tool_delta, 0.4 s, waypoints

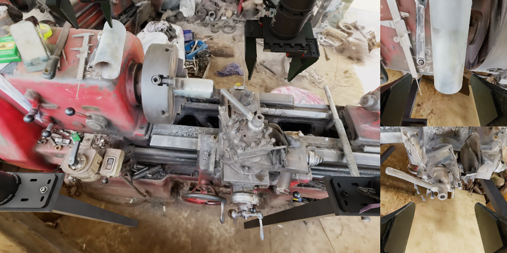R 187 307 333, 6 99 16, 99 -5 -11, 87. L -250 265 478, -3 94 33, 100 1 6, 84. Camera 412, 0 85 52, 100 0 0

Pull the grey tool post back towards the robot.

R499499488505500500501 L500500502500500500502
